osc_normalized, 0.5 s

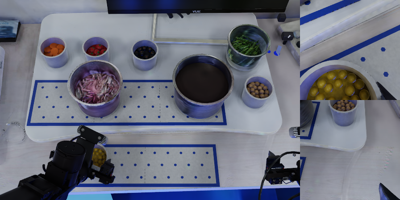R 274 -328 132, 76 5 -65, 6 -100 0, 87. L 329 130 -7, 63 -30 -72, -43 -91 0, 78. Camera -2 -2 857, 50 -2 -86, -2 -100 1

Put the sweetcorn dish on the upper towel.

[0.000, 0.000, 0.000, 0.000, 0.000, 0.000, -1.00, 0.001, 0.029, 0.224, 0.003, 0.007, -0.002, -0.26]
